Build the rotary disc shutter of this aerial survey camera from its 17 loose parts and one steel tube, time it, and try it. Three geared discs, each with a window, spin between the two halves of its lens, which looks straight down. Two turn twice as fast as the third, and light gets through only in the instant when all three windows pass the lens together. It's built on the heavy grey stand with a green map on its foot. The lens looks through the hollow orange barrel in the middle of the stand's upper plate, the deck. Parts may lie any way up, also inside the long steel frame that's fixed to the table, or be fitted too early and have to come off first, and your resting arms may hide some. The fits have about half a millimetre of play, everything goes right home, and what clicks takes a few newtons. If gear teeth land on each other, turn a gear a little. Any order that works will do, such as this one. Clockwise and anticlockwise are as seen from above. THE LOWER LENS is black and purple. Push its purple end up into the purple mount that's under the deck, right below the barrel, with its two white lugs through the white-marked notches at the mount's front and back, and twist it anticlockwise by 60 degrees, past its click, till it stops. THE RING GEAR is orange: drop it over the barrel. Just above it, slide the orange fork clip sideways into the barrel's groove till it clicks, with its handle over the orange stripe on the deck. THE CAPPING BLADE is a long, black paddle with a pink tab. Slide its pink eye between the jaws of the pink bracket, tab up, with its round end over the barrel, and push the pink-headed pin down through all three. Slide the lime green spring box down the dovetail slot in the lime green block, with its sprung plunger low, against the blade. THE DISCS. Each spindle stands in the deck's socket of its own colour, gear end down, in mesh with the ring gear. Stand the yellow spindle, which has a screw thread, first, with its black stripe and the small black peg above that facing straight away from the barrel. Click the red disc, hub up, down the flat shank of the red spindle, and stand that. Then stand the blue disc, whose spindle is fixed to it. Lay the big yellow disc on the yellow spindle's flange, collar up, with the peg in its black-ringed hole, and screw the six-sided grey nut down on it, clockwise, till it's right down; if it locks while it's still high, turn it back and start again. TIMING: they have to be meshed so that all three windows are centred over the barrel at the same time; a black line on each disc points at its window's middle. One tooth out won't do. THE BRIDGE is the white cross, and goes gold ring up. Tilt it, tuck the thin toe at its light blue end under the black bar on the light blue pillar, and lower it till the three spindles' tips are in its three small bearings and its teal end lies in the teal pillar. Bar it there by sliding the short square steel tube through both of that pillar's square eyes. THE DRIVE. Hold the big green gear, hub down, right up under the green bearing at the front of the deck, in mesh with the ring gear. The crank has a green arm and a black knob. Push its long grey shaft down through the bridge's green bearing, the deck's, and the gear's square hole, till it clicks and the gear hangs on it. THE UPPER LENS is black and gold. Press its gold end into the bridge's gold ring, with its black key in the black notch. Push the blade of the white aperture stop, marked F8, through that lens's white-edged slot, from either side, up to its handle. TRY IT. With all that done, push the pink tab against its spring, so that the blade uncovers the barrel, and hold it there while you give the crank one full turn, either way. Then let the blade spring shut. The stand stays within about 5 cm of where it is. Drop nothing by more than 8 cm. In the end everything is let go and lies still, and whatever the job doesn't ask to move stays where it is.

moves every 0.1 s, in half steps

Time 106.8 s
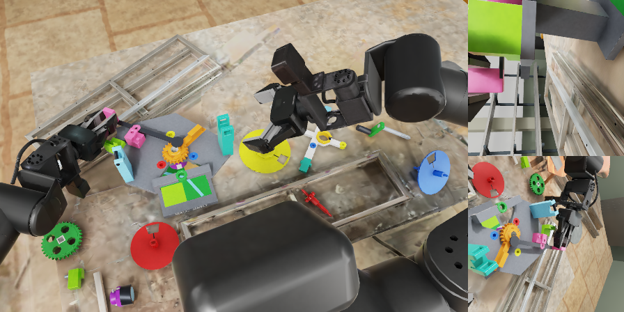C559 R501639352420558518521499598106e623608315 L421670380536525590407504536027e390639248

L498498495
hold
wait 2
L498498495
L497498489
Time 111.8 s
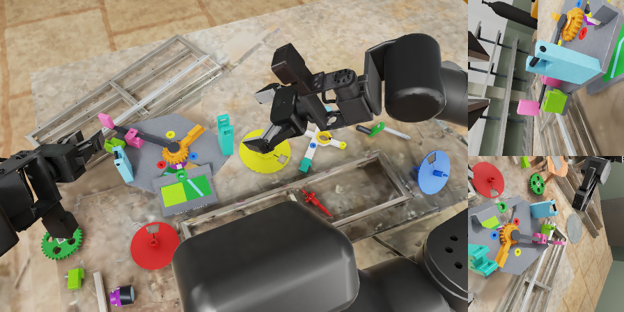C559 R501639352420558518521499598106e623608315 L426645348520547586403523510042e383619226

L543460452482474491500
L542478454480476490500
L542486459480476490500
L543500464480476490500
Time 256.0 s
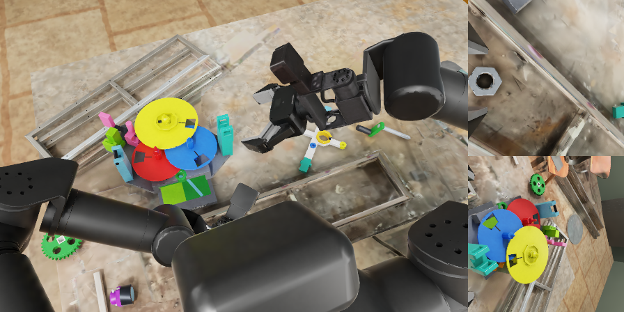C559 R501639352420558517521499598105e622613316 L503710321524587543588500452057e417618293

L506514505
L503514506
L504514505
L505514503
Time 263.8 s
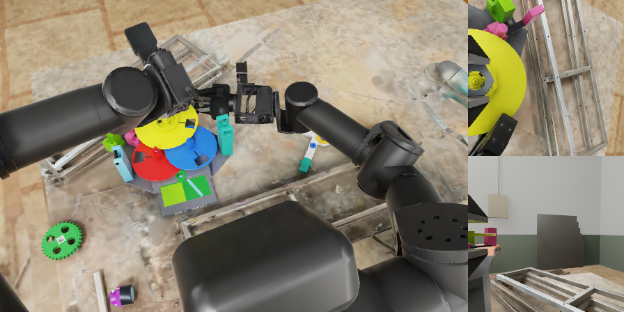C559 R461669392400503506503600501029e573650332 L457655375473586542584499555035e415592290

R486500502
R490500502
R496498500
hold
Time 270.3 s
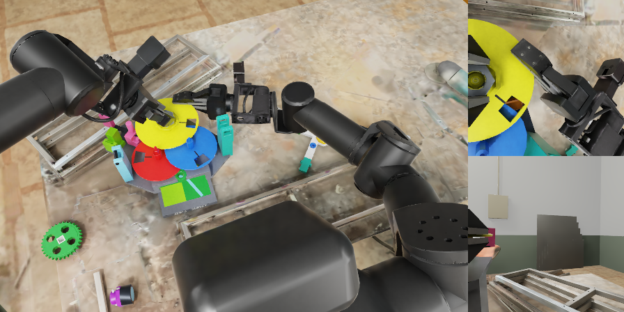C559 R459669392400502506502600501003e572650333 L458662375541587529560499420035e410589285

L498502499500538500490
L498502499500538500490
L497504501500538500490
L497504501500538500490
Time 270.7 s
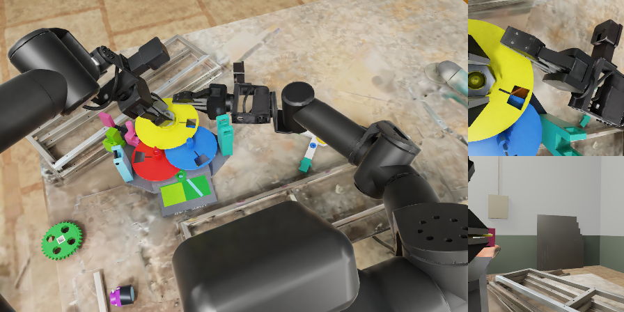C559 R459669392400502506502600501003e572650333 L458662375548586517534499406035e412590287

L497506501500538500490
L498506499497538501490
L498506499497538501490
L497506501500522500490
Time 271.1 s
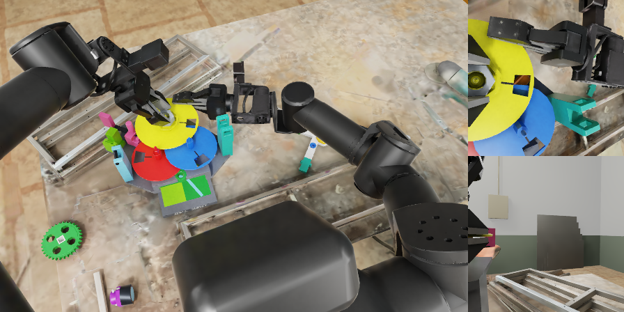C559 R459669392400502506502600501003e572650333 L458662375550587503509499400035e416594291

L497506501
L498504499
L498504499
L498504499
L498504499
L498504499
L498504499
L498504499
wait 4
L498504499500500500518
L498504499500500500518
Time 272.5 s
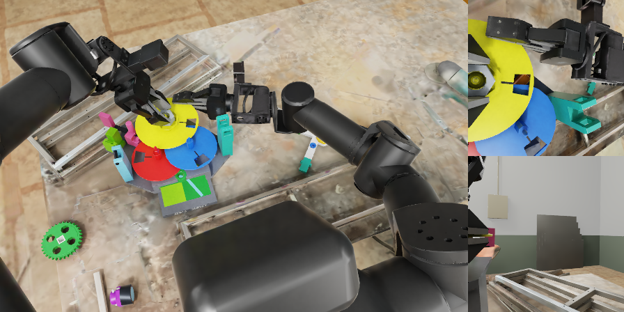C559 R459669392400502506502600501003e572650333 L458662375550586503506499400036e416595291

L498504499500500500515
L501494503
L501494503
L501496503
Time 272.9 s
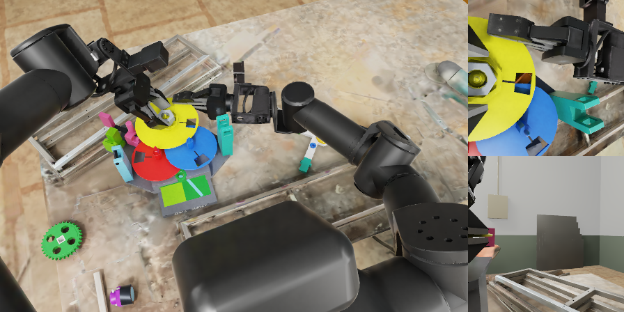C559 R459669392400502506502600501003e572650333 L458663374550587502506499400052e416595291

hold
L502498501500482500500
L502498501500466500500
L500496496498462499500
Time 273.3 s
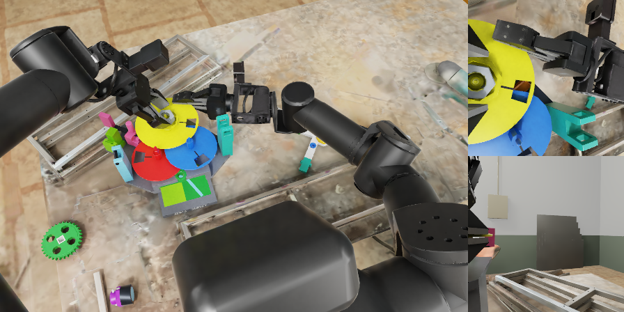C559 R459669392400502506502600501003e572650333 L458663375549586511523499403052e414592289

L499498497498462499500
L501498498499462502500
L504498497500462500500
L505498496500462500500
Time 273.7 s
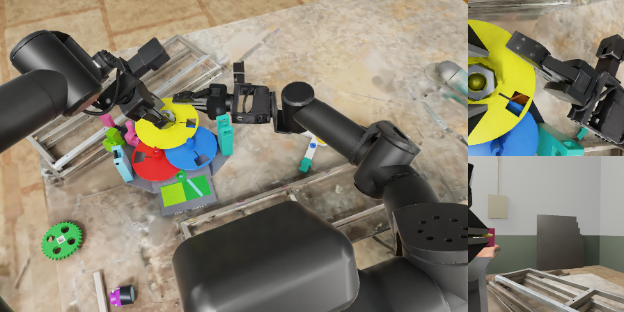C559 R459669392400502506502600501003e572650333 L457663375543587525551499414052e411589286

L502498496500462500500
L505496498500462500500
L503498499498462499500
L504498497498462499500e490512497
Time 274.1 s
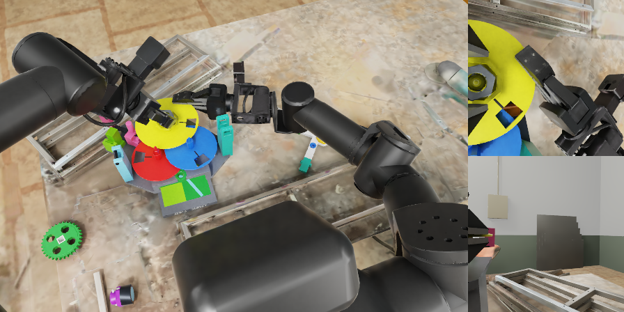C559 R459669392400502506502600501003e572650333 L457663375534587537574500433052e410588284

L503500499501462498500e490516497
L508500497499464497500
L504502497498462499500
L503500499500462500500
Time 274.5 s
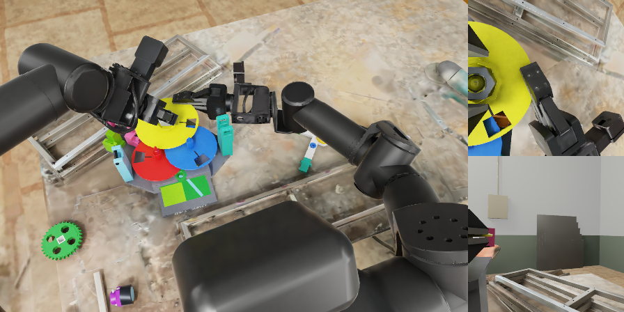C559 R459669392400502506502600501003e572650333 L457663376523587544589500454052e409590284

L504502497499462497500
L503502499499462497500
L503504499500462500500
L504504497500462500500
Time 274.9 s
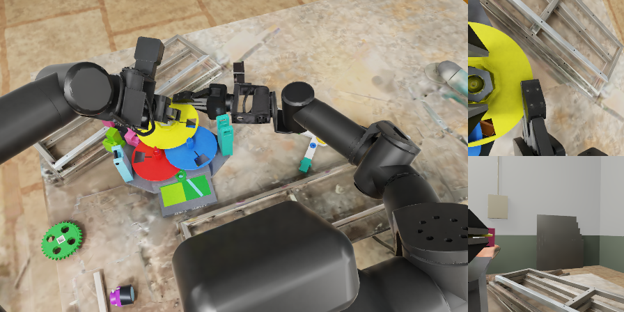C559 R459669392400502506502600501003e572650333 L457663376507586550599500486052e408592285

L506504497499462497500
L505504498499462497500
L505504498498462499500
L506504497500462500500
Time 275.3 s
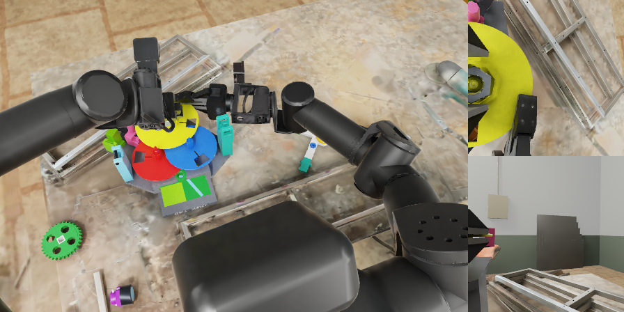C559 R459669392400502506502600501003e572650333 L457663376492586550599499516052e409594286

L507504499500464500500
L508504497499464497500
L505502498499462497500
L505504498498462499500
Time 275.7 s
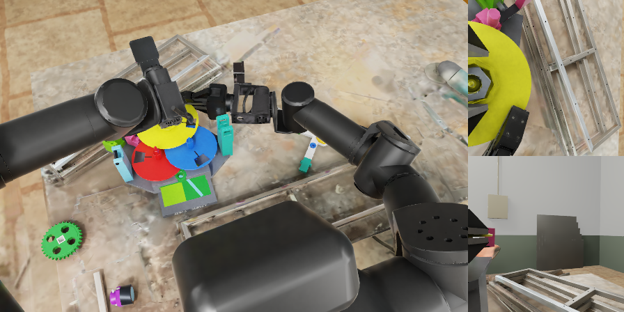C559 R459669392400502506502600501003e572650333 L456663376478586545590499544052e412597289

L508504497500462500500
L507504499501478498460
L508504497499496497460
L503502499498500499460
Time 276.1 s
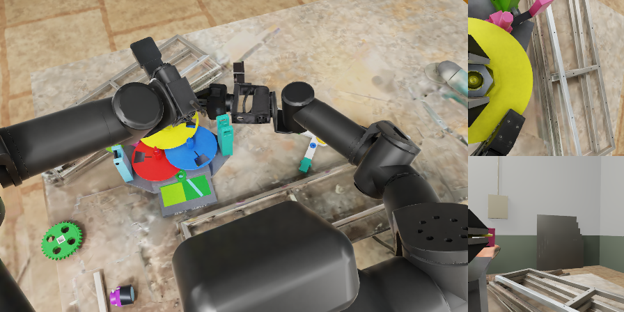C559 R459669392400502506502600501003e572650333 L457663376473586542583499555036e415598291

L500502500500500500465
L500502500500500500465
L501502498500500500465
L503500499500518500490
L503502499500534500490
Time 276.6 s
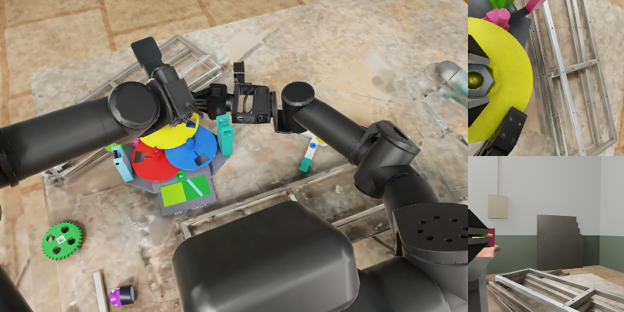C559 R460669392400502506502600501003e572650333 L458663376477586545588499548036e413597290

L501502498500540500490
L499502497500540500490
L499502497498540499490
L499502497497540501490
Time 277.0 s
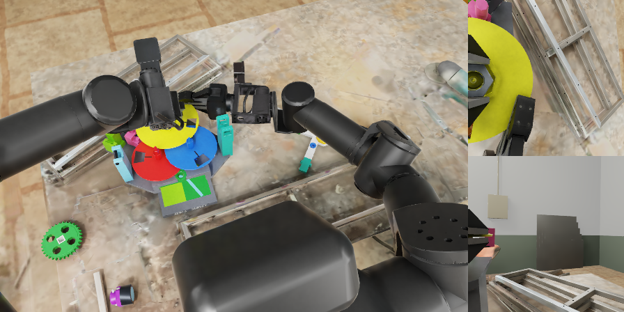C559 R460669392400502506502600501003e572650333 L458663376491586550598498520036e410595286

L499502497499540502490
L499502497500538500490
L497504496498538499490
L497504496499540502490
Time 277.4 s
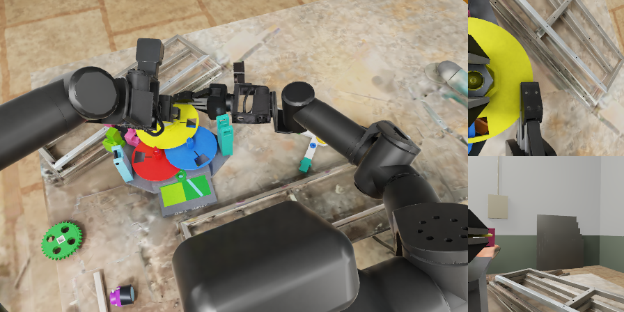C559 R460669392400502506502600501003e572650333 L458663376506586550599499490036e408593285

L497502496499538502490
L497502496497538501490
L497504496498540499490
L498502499499538502490
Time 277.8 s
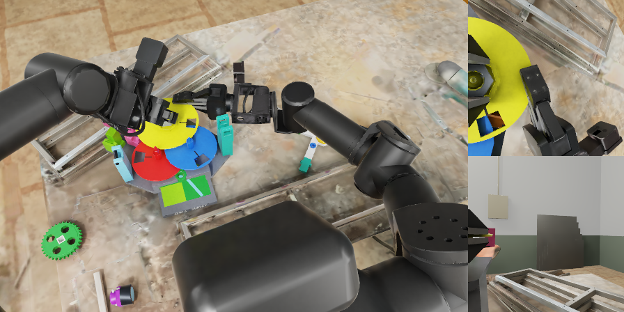C559 R459669392400502506502600501003e572650333 L458663376521586546592499461036e408591284

L496502498499538502490e504488500
L499504497499538502490
L496504498499538502490
L496502498500540500490
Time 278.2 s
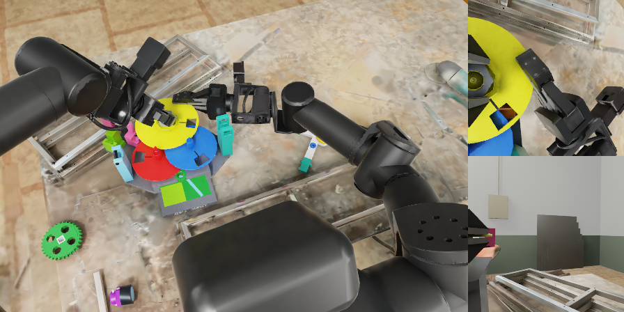C559 R459669392400502506502600501003e572650333 L458663375534586538576499435036e409590284

L496504498500538500490
L496504498499538502490
L496504498499538502490
L496504498499538502490
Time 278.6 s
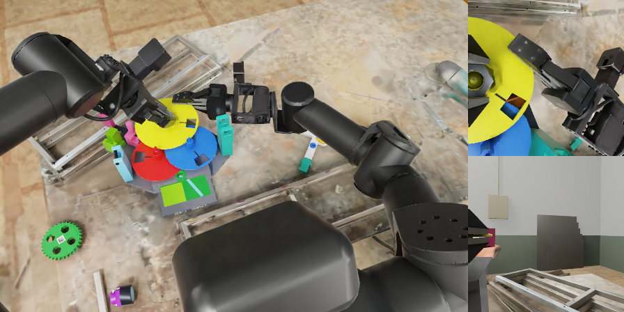C559 R459669392400502506502600501003e572650333 L458663375543586527554499416036e410590285

L496504498499538502490
L496504498500538500490
L496506500498538499490
L496506500497538501490
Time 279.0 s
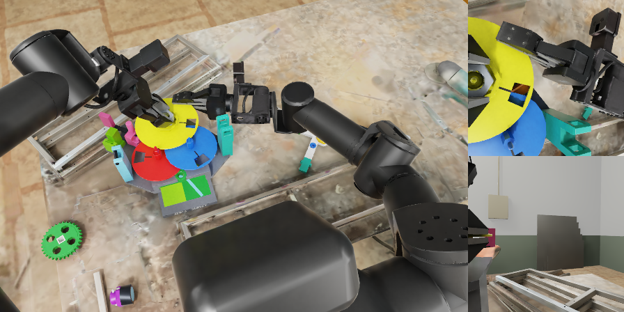C559 R459669392400502506502600501003e572650333 L458663375549586515530499405036e412592288

L496506500499538502490
L496506500500538500490
L496506500500522500490
L497506501
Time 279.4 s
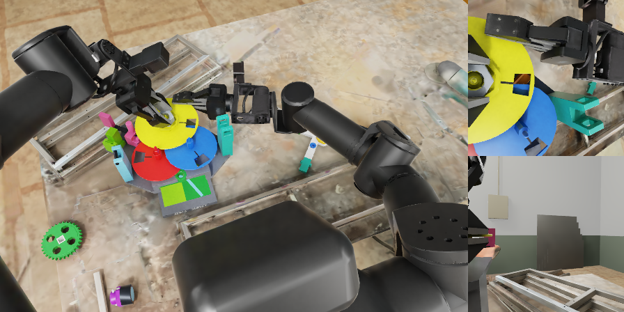C559 R459669392400502506502600501003e572650333 L458664375551586502506499400036e416596292

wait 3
L496502500
hold
hold
L498502499500500500517
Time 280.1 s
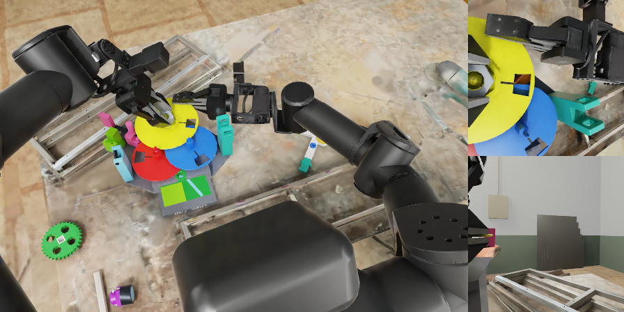C559 R459669392400502506502600501003e572650333 L458664375550586502506499400036e416597292

L498502499500500500517
L500502500500500500515
L502498501500500500505
hold
